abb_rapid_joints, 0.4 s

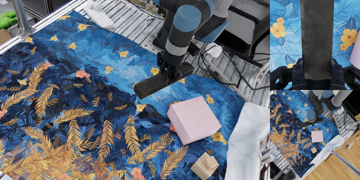R joints -187 -104 146 -132 -90 -162, 303 99 109, 0 0 -100, 42 91 0, 37. Camera 913 215 776, -57 -22 -79, -51 85 13
MoveAbsJ [-186.8,-104.1,145.7,-131.5,-89.9,-161.7], vmax, fine, tool0;
g_MoveTo 37.2;

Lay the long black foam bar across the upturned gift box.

MoveAbsJ [-166.1,-88.3,128.9,-130.6,-89.9,-168.9], vmax, fine, tool0;
g_MoveTo 0.1;
